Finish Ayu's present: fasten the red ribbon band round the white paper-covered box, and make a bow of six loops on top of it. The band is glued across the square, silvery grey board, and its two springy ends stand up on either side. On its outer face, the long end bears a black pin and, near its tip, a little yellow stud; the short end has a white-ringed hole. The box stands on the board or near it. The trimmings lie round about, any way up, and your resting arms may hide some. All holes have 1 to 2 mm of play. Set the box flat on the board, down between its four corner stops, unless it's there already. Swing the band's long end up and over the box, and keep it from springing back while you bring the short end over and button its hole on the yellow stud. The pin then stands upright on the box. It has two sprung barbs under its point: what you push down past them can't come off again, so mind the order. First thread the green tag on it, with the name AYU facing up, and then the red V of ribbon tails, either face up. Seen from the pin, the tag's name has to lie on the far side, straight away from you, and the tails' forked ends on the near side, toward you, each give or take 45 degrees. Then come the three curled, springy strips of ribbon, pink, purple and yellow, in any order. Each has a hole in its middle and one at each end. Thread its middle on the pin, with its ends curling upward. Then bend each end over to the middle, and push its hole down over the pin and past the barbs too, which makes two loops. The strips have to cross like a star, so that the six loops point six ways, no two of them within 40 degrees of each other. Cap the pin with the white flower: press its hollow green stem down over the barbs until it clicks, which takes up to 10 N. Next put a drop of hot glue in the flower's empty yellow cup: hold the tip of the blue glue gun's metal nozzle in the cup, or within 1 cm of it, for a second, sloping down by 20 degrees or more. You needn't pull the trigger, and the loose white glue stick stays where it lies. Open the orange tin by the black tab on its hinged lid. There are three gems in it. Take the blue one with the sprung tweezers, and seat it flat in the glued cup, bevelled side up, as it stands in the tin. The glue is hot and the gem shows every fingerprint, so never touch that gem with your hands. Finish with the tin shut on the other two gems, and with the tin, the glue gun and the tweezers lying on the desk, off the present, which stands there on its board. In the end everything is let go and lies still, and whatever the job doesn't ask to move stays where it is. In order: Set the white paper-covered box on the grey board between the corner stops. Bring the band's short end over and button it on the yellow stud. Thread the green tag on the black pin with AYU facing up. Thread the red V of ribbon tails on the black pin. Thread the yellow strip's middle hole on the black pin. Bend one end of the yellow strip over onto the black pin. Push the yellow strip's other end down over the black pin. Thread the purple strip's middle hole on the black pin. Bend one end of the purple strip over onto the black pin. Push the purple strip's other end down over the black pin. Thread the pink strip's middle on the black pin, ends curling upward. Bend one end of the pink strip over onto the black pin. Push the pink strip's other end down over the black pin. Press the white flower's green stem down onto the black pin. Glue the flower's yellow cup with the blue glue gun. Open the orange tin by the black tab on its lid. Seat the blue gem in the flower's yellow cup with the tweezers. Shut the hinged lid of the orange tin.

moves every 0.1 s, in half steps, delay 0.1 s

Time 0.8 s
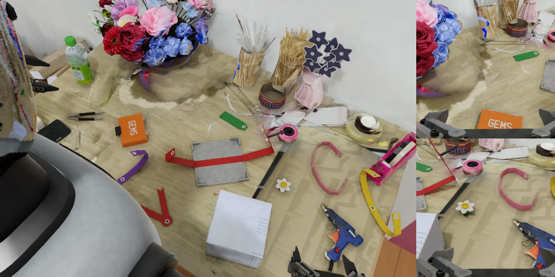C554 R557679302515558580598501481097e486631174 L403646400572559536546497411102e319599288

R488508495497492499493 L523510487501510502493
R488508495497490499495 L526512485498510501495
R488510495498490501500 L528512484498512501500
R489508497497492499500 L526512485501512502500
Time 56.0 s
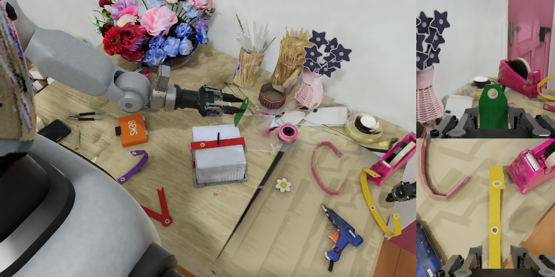C554 R613689335497597524599500513032e582572246 L523669395597522505505501400034e380591393

L502498496501498493500
L504494495501496490500
L502502495501494493500
L502496492500494491500
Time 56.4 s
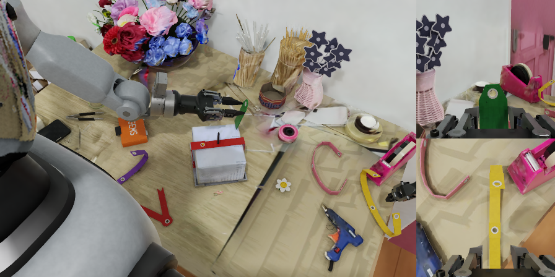C554 R613689335497597524599500513032e582572246 L522670394598518508508501400034e382592393

L503496489500496491500e516506505
L502498492501496490500e518506504
L502498492502496492500
L499502494501494493500
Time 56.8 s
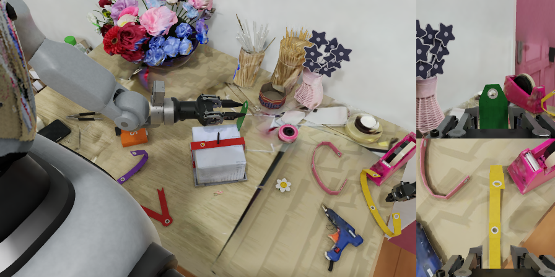C554 R613689335497597524599500513032e582572246 L522670392599510512512500401034e384595394

hold
L503498498
L506494503
L505494504
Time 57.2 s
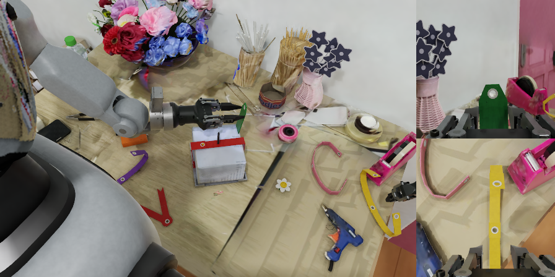C554 R613689335497597524599500513032e582572246 L522670391599509513513500401034e385596394

L503494505
L502496503
hold
hold
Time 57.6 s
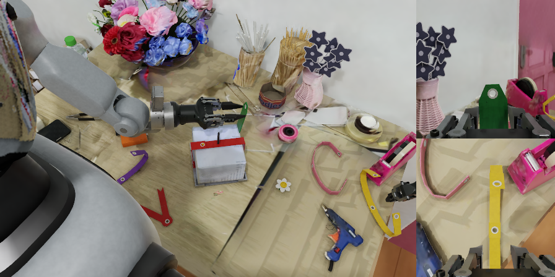C554 R613689335497597524599500513032e582572246 L522670392599508513513500401034e385596394

hold
L497502499
L493504499
L490506499
L489508497
L491508496
L491508496
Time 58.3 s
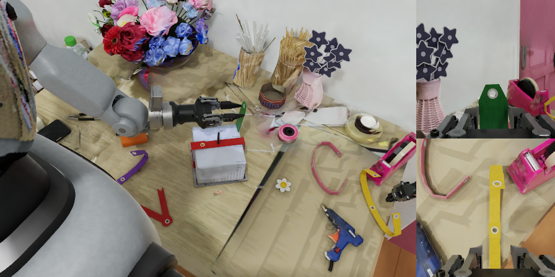C554 R613689335497597524599500513032e582572246 L521670392599508514514500401034e384596394

L490508494
L487508493
L487508493
L490508494
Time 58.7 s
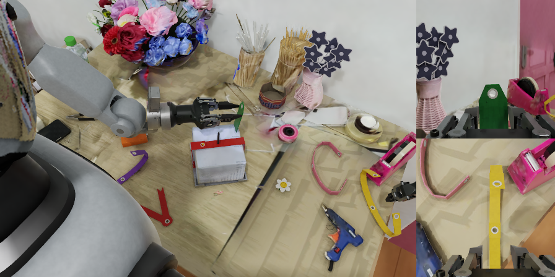C554 R613689335497597524599500513032e582572246 L520670392599508514514501401034e383596393

L492508493
L490506494
L487506493
L489506493
